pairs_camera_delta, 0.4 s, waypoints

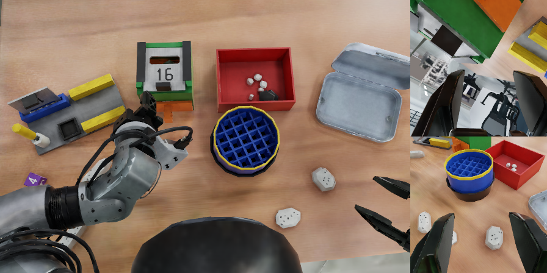R 251 89 527, -72 -44 53, 64 -72 28, 49. L -117 -54 599, -14 -59 80, -71 62 33, 46. Camera 689, 0 -25 -97

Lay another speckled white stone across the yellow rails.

R: position x=+0 y=+0 z=+0 grip=+1 | L: position x=-40 y=+45 z=+3 rotation rx=-9.9 ry=+12.9 rz=-24.9 grip=+1
